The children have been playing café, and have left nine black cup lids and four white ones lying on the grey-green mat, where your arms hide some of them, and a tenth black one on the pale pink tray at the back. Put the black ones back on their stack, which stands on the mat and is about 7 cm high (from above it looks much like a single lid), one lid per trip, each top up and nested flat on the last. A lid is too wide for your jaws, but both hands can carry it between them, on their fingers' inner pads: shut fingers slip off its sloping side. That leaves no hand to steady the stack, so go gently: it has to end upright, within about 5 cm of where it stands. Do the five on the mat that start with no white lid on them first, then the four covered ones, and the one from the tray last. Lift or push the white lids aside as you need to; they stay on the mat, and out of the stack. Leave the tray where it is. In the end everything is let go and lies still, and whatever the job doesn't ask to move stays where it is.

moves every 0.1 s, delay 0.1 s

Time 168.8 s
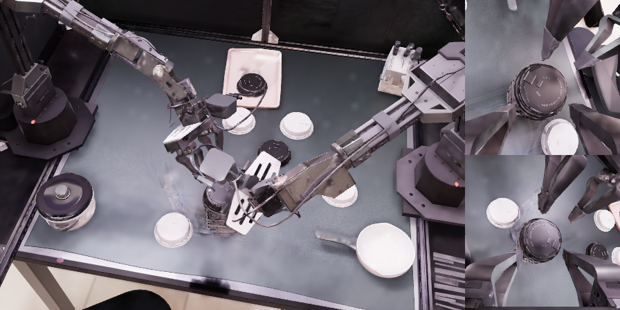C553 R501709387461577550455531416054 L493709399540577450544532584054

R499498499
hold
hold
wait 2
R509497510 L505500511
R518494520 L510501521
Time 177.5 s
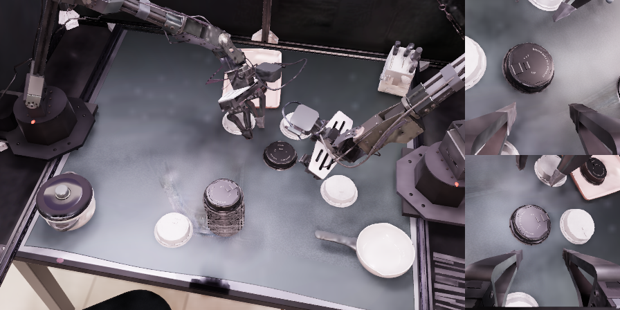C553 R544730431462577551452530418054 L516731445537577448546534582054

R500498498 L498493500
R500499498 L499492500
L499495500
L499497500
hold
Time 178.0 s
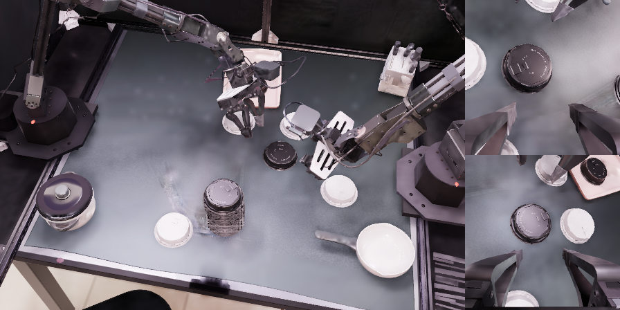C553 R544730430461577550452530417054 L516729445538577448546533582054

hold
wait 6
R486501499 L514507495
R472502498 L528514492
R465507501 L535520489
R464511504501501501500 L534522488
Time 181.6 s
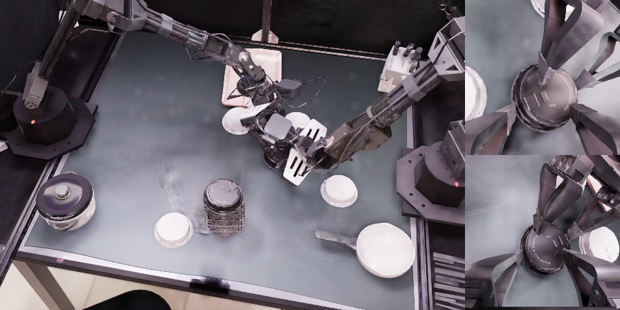C553 R531736432461577550453530417054 L529736440539577449547532583054

R493455500500503502500 L491457476499504500500
R487444490500502503500 L484447467500504500500
R480437481499502503500 L478441460500503500500
R472443471499502502500 L470446450500503499500
R468451465499501500500 L464453445
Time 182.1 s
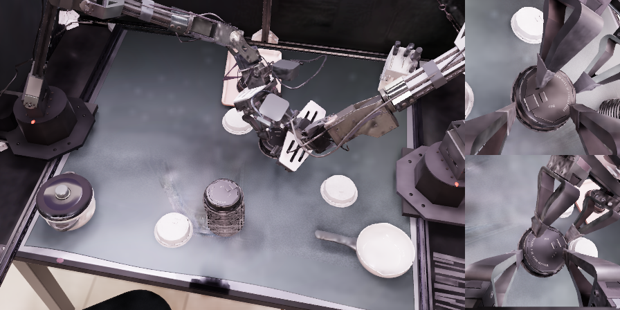C553 R524714425460576551453530417054 L523715432539577449546532583054

R463461459 L459464440500502500500
R460468455499500500500 L456472438
R457477453 L454483436
R455483453500500501500 L453490436500501500500
R458491458 L457500441
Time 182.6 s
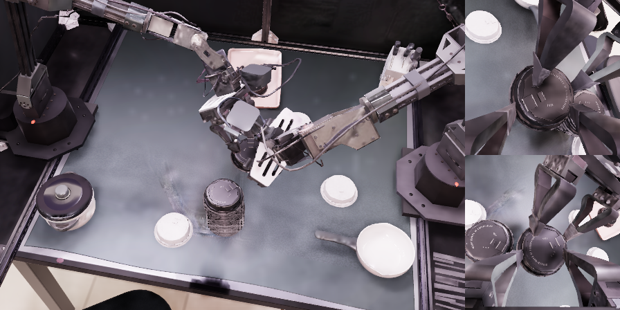C553 R508702403459577549454529416054 L505703409539577449544533584054

R462497463499501502500 L461506446
R471504476 L471517459
R479507487 L479524470501502501500
R489509499501502501500 L488522481
R495509506 L494518487
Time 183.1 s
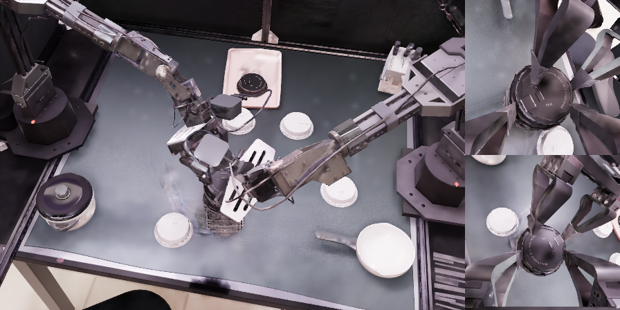C553 R498706390459577549455530416054 L495707396540577450545532584054

R497506509 L495518490
R498506510 L495520491501502502500
R497506509 L495521491501503502500
R498506508 L496520491501503502500
R498505509 L496518491501502502500
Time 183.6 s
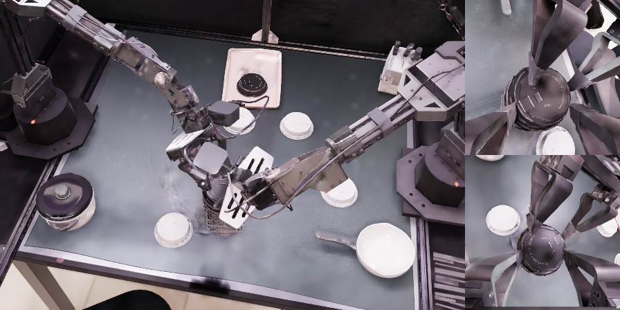C553 R497710390459577549455529416054 L494710395540576450545532584054

R497503509 L496517492
R496499505 L497515495
R494495502500501502500 L500513498501501502500
R495493496499500502500 L501509503500500502500
R495493490498499502500 L502506507500499501500
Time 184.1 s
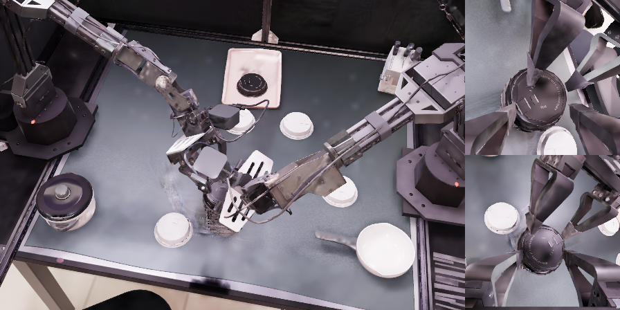C553 R497711390459577549455530416054 L494711395540576449545532583054

R497486489498499503500 L502503511
R498479487497499503500 L502500513
R504480490499500501500 L496490510
R511484496501500499500 L490484508
R508486498 L492488504
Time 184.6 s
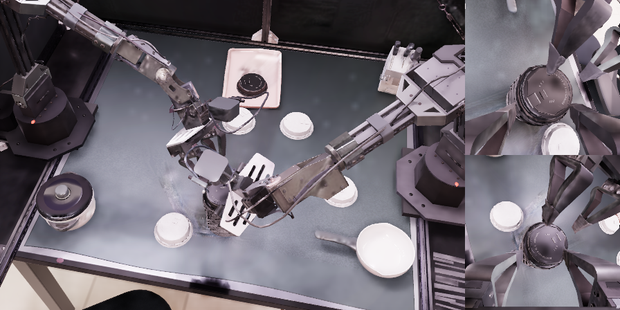C553 R499710387461577550455531416054 L493708399540576449544532584054

R503487498 L496497502
R500489500 L500504501
R500490500 L500505501
R500490500 L500505501
R499489500 L500505500
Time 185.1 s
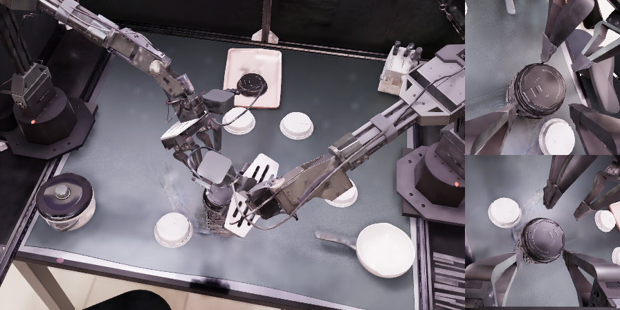C553 R500708386461577550456532416054 L492706399540576449544532584054

R499492500 L501504500
R499495500 L500504500
R499497500 L500504500
R499498500 L500503500
L500503500
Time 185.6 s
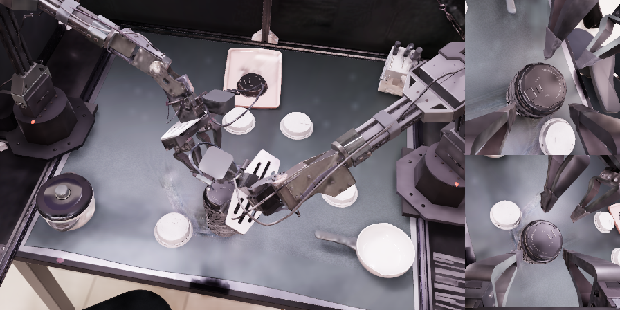C553 R500707386460577549456531416054 L492707400540577450544532584054

L500502500
hold
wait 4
R503497514 L502500514
R507494527500501500500 L503500528
R514496550500502500500 L505502553500501501500
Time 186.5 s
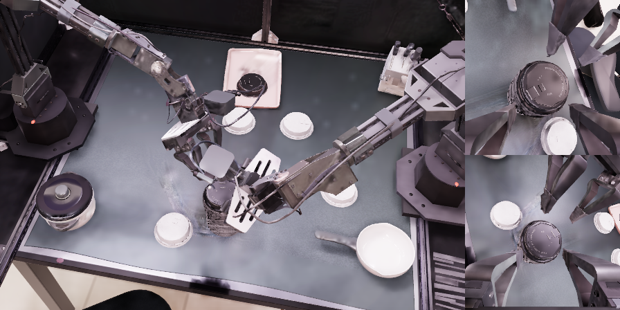C553 R501705389459577548456530415054 L492708403539577450544532584054

R519499568501504499500 L507500569499502500500
R521505576501504499500 L507500577499502500500
R522509577501504499500 L506501577498502499500
R522514575501503499500 L505504575498503499500
R523518574501503499500 L506507574499503500500
